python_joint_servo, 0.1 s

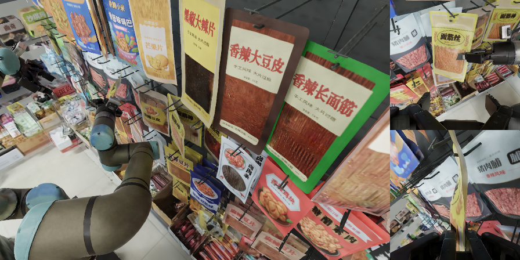R joints 140 -60 90 -197 -84 -143, 406 435 1166, 53 81 -24, 57 -56 -60, 11. L joints 135 -116 97 -84 -125 -111, 252 529 1283, 53 -29 -80, -47 -88 1, 88. Camera 93 -370 1816, 50 45 -73, 67 -74 1
right.servo_j([2.450, -1.046, 1.573, -3.430, -1.460, -2.496])
right.gripper.move(0.011)
left.servo_j([2.353, -2.017, 1.687, -1.467, -2.185, -1.931])
left.gripper.move(0.088)

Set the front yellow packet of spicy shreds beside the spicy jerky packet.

right.servo_j([2.417, -1.018, 1.592, -3.485, -1.455, -2.732])
right.gripper.move(0.000)
